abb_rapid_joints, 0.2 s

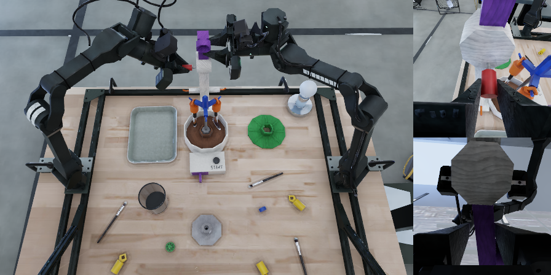R joints -44 109 92 15 -46 -4, 288 9 368, -4 100 -1, -100 -4 -6, 32. L joints 48 103 100 -43 36 31, 286 76 282, 4 -82 -57, -100 -4 0, 18. Camera -294 4 1020, 42 1 -91, 0 -100 -1
T_ROB_R: MoveAbsJ [-43.8,108.9,92.5,14.9,-46.3,-4.4], vmax, fine, tool0;
T_ROB_R: g_MoveTo 32.5;
T_ROB_L: MoveAbsJ [48.4,103.1,100.2,-43.2,36.4,31.5], vmax, fine, tool0;
T_ROB_L: g_MoveTo 17.7;

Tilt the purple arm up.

T_ROB_R: MoveAbsJ [-44.3,109.4,93.5,14.6,-46.6,-2.2], vmax, fine, tool0;
T_ROB_R: g_MoveTo 31.6;
T_ROB_L: g_MoveTo 0.0;
